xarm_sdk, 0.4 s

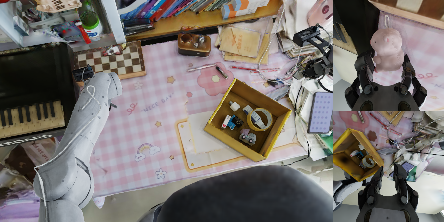R 458 -461 242, 25 6 -97, 26 -97 1, 29. L 568 262 38, 18 33 -92, 26 -92 -28, 78. Camera 191 51 1032, 28 -6 -96, -20 -98 0
right.set_servo_cartesian([458.4, -461.2, 242.5, 179.6, -14.9, 15.1])
right.set_gripper_position(207)
left.set_servo_cartesian([568.4, 261.9, 37.7, -163.1, -14.9, 11.5])
left.set_gripper_position(550)

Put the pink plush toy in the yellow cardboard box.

right.set_servo_cartesian([458.3, -461.5, 242.4, 179.6, -15.0, 15.2])
right.set_gripper_position(208)
left.set_servo_cartesian([566.7, 262.4, 55.5, -163.2, -14.9, 11.5])
left.set_gripper_position(265)
